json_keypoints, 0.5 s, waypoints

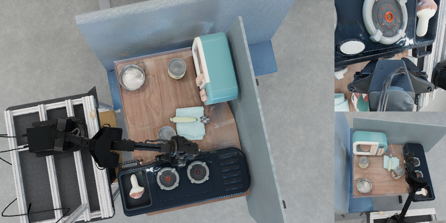R 315 -132 54, -62 -14 -77, -78 -2 63, 40. Camera 344 -18 964, 1 5 -100, 99 -16 0
{"arm": {"points": [389.0, -114.7, 146.3, 337.9, -131.4, 34.9, 291.3, -132.6, 72.5]}}

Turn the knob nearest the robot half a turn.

{"arm": {"points": [386.9, -112.8, 137.8, 335.8, -129.5, 26.3, 289.1, -131.8, 64.4]}}
